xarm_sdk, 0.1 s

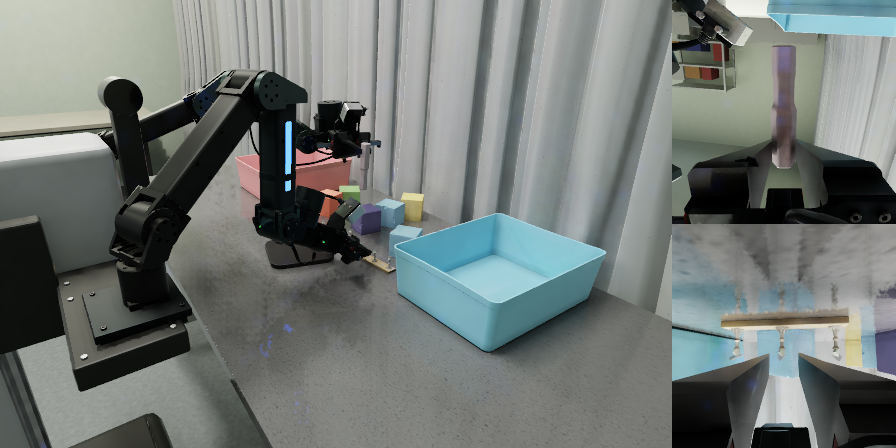R 466 -152 38, 88 -10 -46, 12 99 0, 23. L 512 -86 245, -16 -99 1, 98 -16 -6, 22. Camera -80 -836 470, 52 76 -39, 82 -57 -1
right.set_servo_cartesian([465.5, -151.6, 38.3, 179.8, 62.8, 173.0])
right.set_gripper_position(224)
left.set_servo_cartesian([511.8, -86.3, 244.8, -84.5, 86.7, 176.0])
left.set_gripper_position(215)

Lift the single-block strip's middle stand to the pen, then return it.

right.set_servo_cartesian([474.6, -153.2, 31.5, 180.0, 62.7, 173.5])
right.set_gripper_position(235)
left.set_servo_cartesian([512.0, -86.3, 244.6, -85.1, 86.7, 175.4])
left.set_gripper_position(0)
